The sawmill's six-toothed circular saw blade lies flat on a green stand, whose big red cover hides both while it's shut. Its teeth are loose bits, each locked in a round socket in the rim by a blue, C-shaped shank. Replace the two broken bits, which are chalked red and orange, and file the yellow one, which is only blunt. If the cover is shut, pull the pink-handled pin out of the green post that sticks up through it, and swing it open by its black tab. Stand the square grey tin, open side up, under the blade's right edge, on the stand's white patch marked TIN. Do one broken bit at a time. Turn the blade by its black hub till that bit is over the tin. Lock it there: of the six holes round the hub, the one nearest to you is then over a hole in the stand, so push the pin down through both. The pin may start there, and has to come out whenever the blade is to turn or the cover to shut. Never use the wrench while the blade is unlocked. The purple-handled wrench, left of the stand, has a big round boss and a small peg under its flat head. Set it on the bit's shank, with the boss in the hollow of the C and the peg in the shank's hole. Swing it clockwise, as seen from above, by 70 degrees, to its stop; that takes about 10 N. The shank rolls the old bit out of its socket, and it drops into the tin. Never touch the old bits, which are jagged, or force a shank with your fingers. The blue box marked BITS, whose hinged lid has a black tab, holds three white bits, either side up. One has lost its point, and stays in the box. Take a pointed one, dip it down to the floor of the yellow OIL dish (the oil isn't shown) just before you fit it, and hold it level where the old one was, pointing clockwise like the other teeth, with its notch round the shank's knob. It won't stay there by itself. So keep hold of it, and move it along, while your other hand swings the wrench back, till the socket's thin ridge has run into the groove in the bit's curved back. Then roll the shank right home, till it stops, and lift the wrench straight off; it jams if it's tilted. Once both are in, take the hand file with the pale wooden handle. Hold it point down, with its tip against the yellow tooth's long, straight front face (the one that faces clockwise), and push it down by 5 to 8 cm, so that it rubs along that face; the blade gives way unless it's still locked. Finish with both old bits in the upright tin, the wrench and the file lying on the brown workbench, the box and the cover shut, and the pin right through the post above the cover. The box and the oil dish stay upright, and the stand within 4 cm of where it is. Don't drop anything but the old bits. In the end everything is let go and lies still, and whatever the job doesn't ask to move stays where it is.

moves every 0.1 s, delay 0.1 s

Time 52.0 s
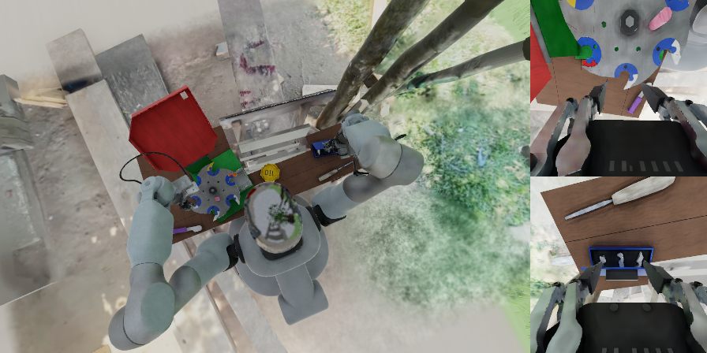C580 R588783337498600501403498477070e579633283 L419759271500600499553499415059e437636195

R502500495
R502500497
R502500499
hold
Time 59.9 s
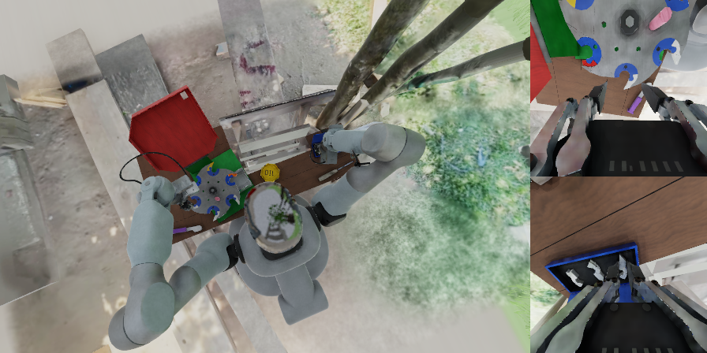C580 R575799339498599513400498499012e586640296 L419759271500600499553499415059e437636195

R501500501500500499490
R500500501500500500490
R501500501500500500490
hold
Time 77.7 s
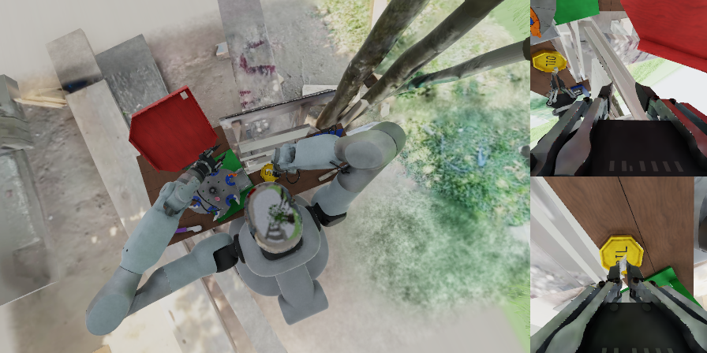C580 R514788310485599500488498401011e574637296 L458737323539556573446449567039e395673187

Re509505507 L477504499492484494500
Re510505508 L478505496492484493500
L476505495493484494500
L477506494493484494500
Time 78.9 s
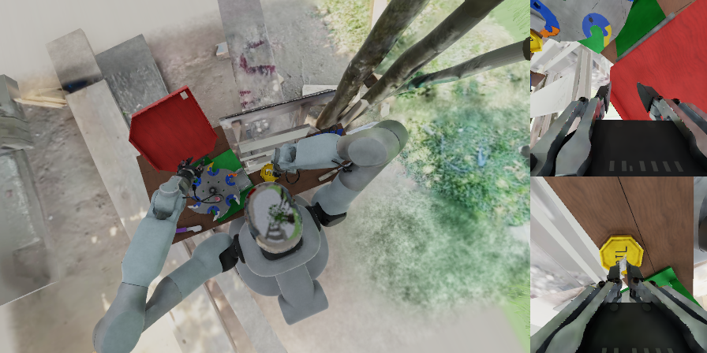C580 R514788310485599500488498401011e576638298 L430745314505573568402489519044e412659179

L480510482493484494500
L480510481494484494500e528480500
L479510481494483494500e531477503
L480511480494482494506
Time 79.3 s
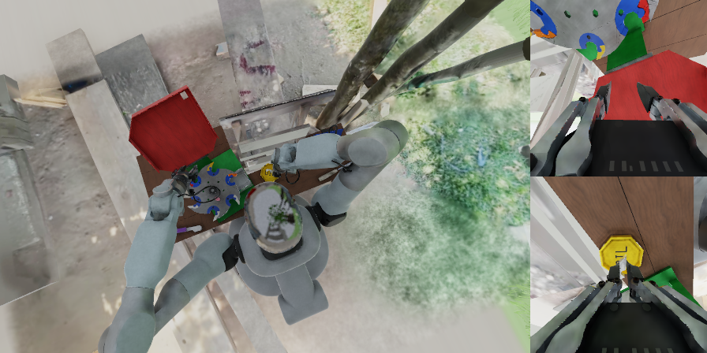C580 R514788310485599500488498401011e576638298 L422749306496579561400499495044e422652178

L480512479494483494506
L481513478493483494505
L481513479493482494500e522483512
L481514478494483495500e521483514
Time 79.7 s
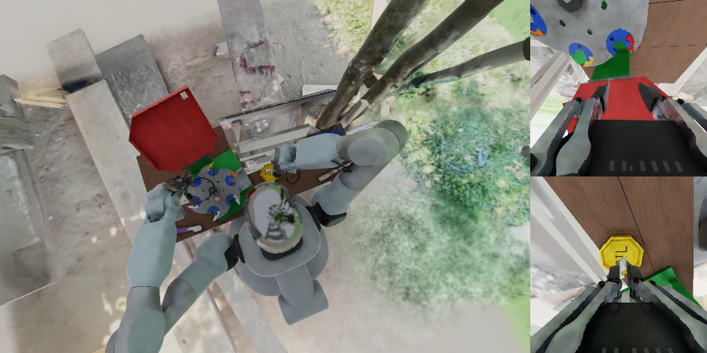C580 R514788310485599500488498401011e576638298 L414754298490585551405507469050e430646181

L481514477494483495500
L483515476493483494500
L483514476493483494500
L484514475493482494500
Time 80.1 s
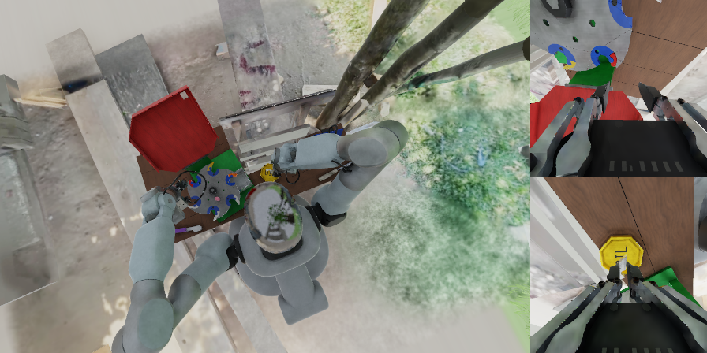C580 R514788310485599500488498401011e576638298 L407760288486590540417511446050e437640186

L485514475493482494500
L486514475493483494505
L486513474493483494505
L488513473493483494500
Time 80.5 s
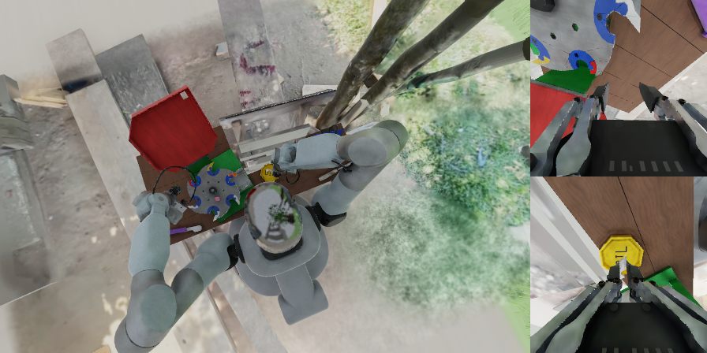C580 R514788310485599500488498401011e576638298 L401765278486595527435511425053e440636194

L489513474493484494500
L491513473493484493500
L492514473493483493500e491500513
L494514473492483493500e487501512
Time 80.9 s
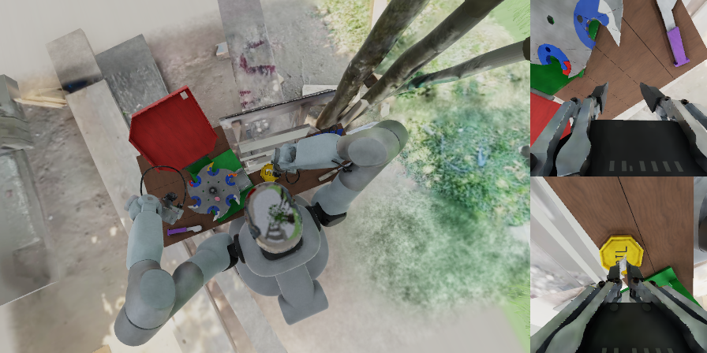C580 R514788310485599500488498401011e576638298 L397771267490599514456508411055e439634201

L497514475492484492500
L498514475492485492500
L499514474492484492500
L500514473492484492500e481506506
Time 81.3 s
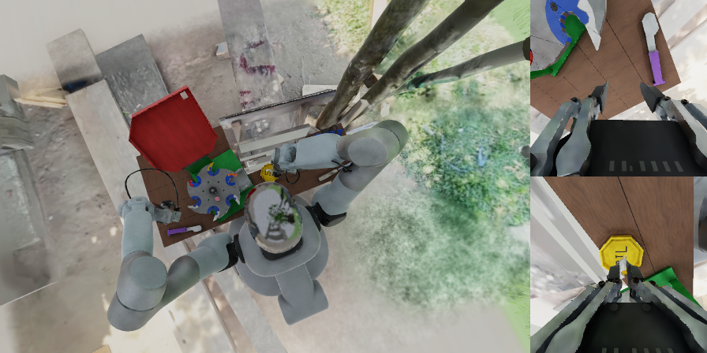C580 R514788310485599500488498401011e576638298 L396777256500600501479501402055e434635208

L500514473492485492500e477509500
L500508486496491495500
L499506487496492496500
L502507485496490495500e486507496
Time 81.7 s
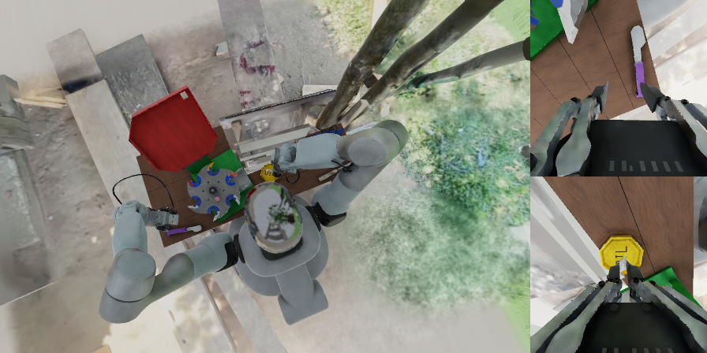C580 R514788310485599500488498401011e576638298 L397781247510599493496493400055e427637210

L501508483495491495500e483509491
L500504493498495497500
L499503494498495498500
L501503492498494497500
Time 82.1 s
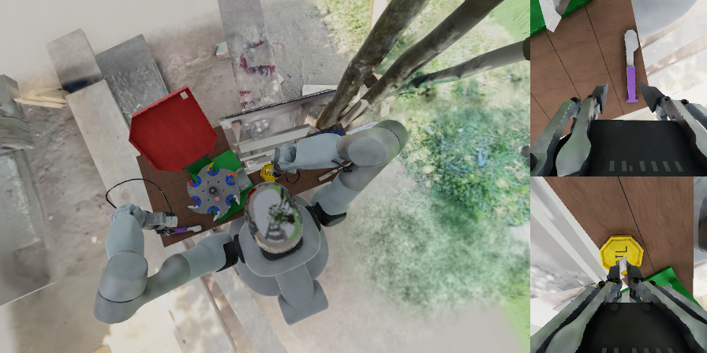C580 R514788310485599500488498401011e576638298 L397784242517598489506488401055e423640208

L501504491498495497500e489508487
L501503493498496498500e489509482
L501502497499496498500
L500501497499497499500
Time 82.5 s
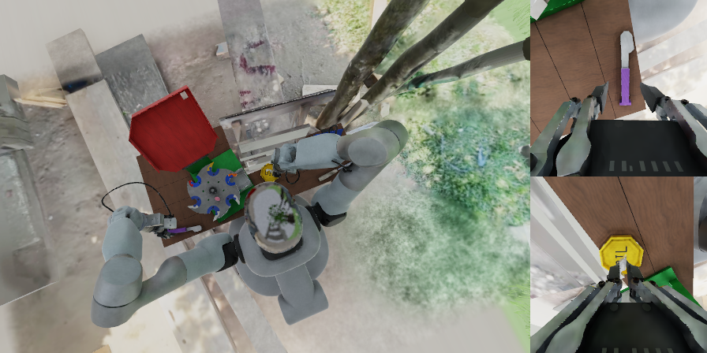C580 R514788310485599500488498401011e576638298 L398785239521597487512485402055e419642205

L500502495499497499500
L501503495499497498500e492507489
L501502496499497498500e491509486
hold
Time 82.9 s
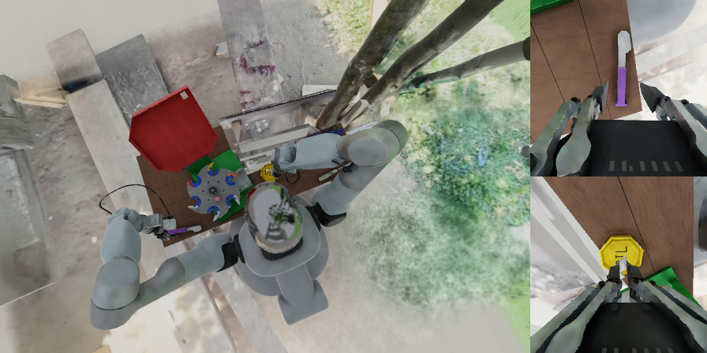C580 R514788310485599500488498401011e576638298 L398786237524596486515482403055e418644204

hold
hold
hold
L504510499500500500489
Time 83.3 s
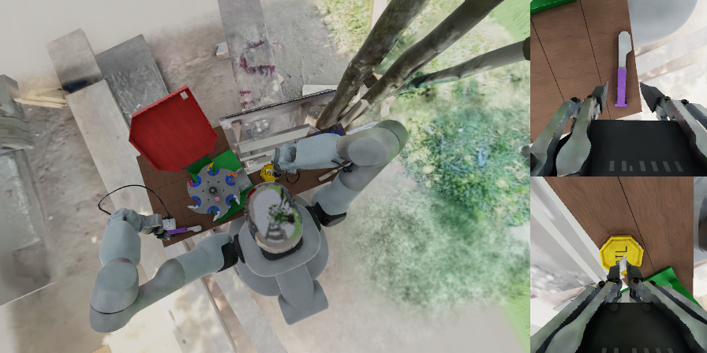C580 R514788310485599500488498401011e576638298 L398786237525596487516482403055e416645202

L506518499500501500489
L508514498499501499491
L506511499499501499491
L504512500500501500494e491508496
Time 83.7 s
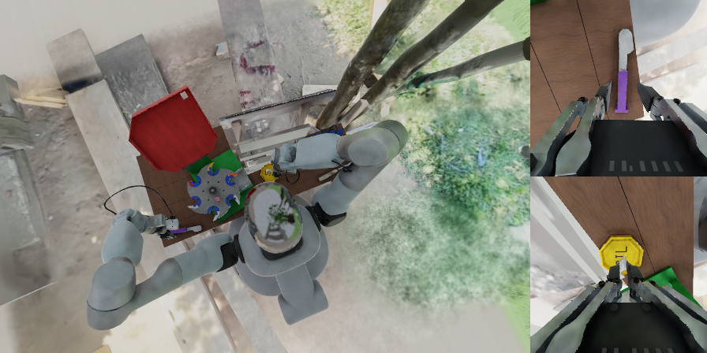C580 R514788310485599500488498401011e576638298 L399791236524596486516482403043e413647202

L505511499e492508495
L504506500
L503505499500500500495
L503507498500500500495
